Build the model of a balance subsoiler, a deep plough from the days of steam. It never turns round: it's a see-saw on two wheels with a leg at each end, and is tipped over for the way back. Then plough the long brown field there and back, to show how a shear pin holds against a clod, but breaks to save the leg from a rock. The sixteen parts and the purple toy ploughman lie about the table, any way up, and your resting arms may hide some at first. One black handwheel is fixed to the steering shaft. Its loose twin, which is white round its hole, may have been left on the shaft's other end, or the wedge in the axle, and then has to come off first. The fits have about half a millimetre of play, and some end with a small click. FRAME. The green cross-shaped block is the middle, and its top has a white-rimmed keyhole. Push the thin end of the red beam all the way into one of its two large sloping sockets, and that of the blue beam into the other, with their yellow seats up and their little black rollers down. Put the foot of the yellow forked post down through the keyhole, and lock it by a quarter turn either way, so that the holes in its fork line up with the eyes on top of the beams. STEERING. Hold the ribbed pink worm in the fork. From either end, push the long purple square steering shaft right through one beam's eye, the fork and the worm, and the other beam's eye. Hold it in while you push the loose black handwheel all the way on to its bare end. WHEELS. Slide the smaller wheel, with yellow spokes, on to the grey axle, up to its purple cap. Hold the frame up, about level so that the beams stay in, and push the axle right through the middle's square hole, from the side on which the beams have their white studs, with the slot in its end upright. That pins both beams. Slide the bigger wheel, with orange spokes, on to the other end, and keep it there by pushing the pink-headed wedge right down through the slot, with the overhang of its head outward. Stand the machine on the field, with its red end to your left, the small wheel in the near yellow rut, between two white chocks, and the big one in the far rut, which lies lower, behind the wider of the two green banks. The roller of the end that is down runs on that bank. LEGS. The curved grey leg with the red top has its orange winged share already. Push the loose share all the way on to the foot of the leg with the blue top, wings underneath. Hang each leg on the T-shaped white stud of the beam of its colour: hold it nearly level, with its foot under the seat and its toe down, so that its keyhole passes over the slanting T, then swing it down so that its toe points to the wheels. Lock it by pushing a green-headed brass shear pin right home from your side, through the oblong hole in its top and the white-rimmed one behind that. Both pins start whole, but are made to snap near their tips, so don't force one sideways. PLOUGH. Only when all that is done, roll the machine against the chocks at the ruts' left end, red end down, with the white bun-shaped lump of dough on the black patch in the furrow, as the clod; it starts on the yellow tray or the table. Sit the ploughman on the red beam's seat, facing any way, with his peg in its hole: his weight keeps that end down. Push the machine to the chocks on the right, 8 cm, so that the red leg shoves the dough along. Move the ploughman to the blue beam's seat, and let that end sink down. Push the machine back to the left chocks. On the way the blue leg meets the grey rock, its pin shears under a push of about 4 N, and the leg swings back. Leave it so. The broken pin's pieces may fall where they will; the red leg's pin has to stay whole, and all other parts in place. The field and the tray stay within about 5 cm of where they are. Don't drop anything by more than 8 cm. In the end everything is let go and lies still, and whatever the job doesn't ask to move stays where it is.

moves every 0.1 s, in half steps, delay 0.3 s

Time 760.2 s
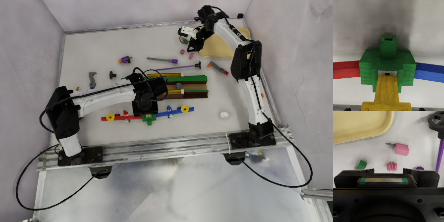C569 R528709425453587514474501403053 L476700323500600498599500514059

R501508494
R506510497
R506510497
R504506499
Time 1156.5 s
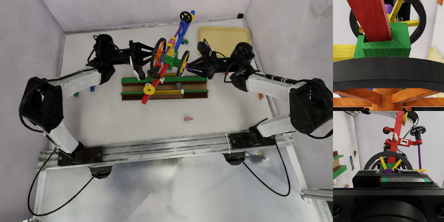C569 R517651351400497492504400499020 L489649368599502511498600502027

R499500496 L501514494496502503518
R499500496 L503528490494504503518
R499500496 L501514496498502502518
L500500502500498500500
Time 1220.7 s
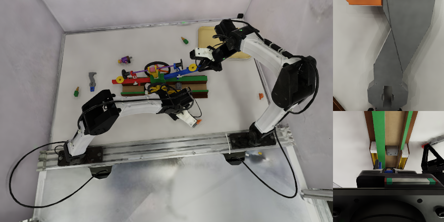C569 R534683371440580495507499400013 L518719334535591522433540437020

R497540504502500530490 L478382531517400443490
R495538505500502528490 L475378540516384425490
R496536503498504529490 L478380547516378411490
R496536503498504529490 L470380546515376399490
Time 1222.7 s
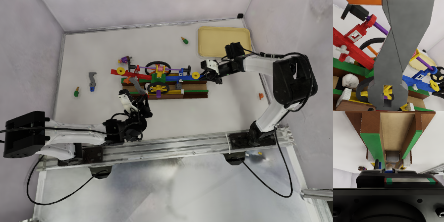C569 R537701370416554497504501400014 L475675337520518596578438496020

L469520567521462388490
L473488554521474412490
L476468546517480433490
L480464529514486456490
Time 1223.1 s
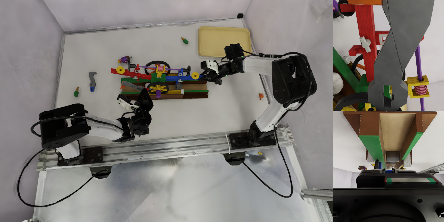C569 R536701370415552497504501400014 L472684348502508600534406507020

L484470516508490473490
L486482504506492483490
L486486502505494489490
L486486502503494492490
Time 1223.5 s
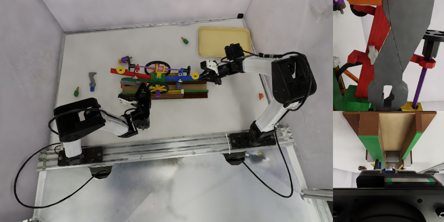C569 R536701370415552497504500400014 L471683355495501600505400502020

L486488502503494494490
L486490502501494496490
L488492502501494496490
L490494501
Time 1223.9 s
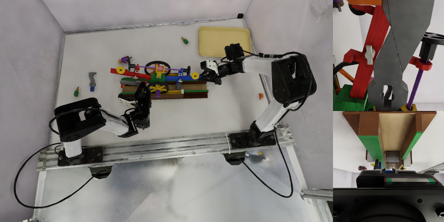C569 R536701370415552497504500400014 L471683355495501600502400501020

L492494499
L496494499
L498494498
L498494500
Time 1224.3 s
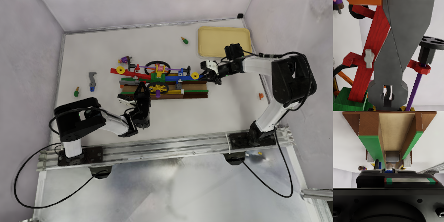C569 R536701370415552497504500400014 L470682355493500600501400501020

L500494500
L500496500
hold
hold
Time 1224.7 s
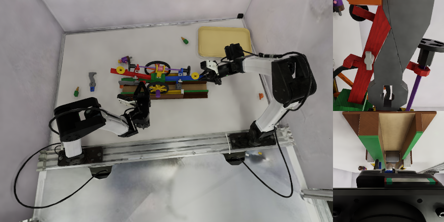C569 R536701370415552497504500400014 L469682355492500600501400500020

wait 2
L488520500499502508490
L474540501498506514490
L476544513499506508490
L487542526500508502490
L505532536500510500490
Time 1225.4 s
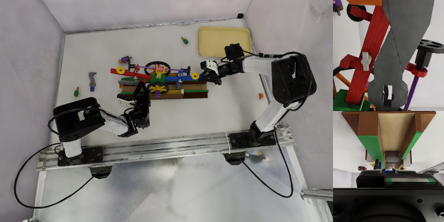C569 R536701370415552496504500400014 L468682355492500600500400500020

L511526539500510502490
L516518526500510502490
L518514516500508502490
L521514505500508502490
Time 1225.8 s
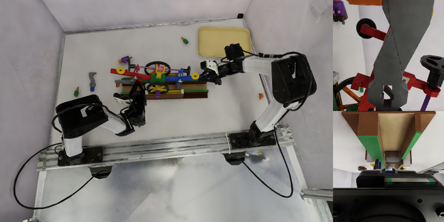C569 R536701370415552496504500400014 L464685359492500600501400500020

L519514504500506502490
L519514504499506504490
L516516502499506504490
L514516502499506504490
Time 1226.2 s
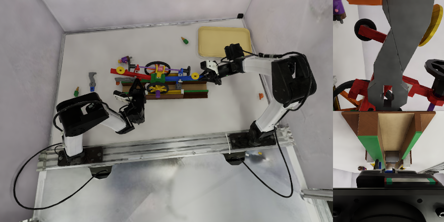C569 R536701370415552496504500400014 L464685361493500600500400500020

L508512499
L506504499
L502496500
L502496500
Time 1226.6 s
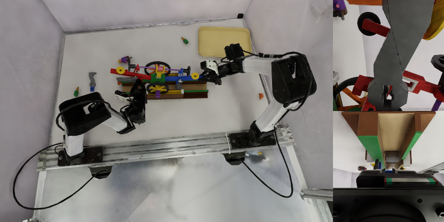C569 R536701370415552496504500400014 L465687361495500600501400500020

hold
hold
hold
hold
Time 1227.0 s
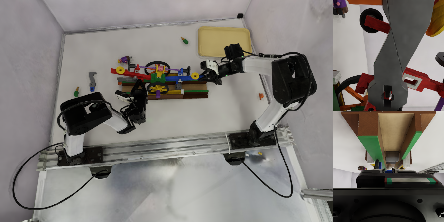C569 R536701370415552496504500400014 L466688362496500600502400500020

L498498502
L499500504
L499500506
L499500508
L499502508
L497502510
L496504513
L496504513
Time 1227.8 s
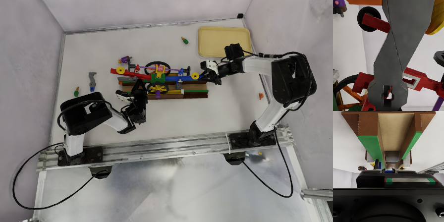C569 R536701370415552496504500400014 L466687362496500600501400500020

L496506513
L498508512
L498508514
L498508514
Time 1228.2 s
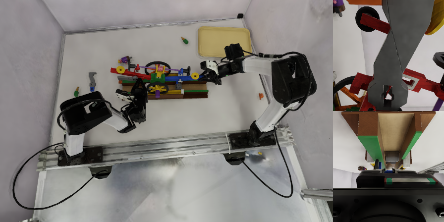C569 R536701370415552496504500400014 L466687363496499600500400499020

L498508512
L500500500500500500490
hold
hold
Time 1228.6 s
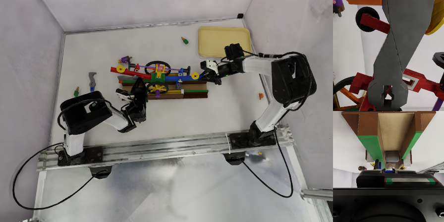C569 R536701370415552497504499400014 L466687363496499600500400499020

hold
L500502500
L498504500
L498506500
L498508500
L498508500
L498508500
L498508500
L498508500
L498508500
